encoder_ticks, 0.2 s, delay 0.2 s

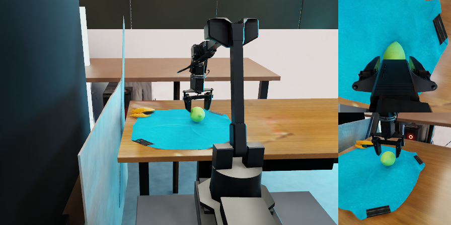R joints 9 15 3 0 69 -10, 354 53 48, -1 0 -100, 32 -95 0, 56. Camera -554 138 358, 94 1 -34, 1 -100 0
2149,2221,2081,2048,2837,1940,56

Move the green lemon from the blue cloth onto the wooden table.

2149,2234,2105,2048,2803,1939,56
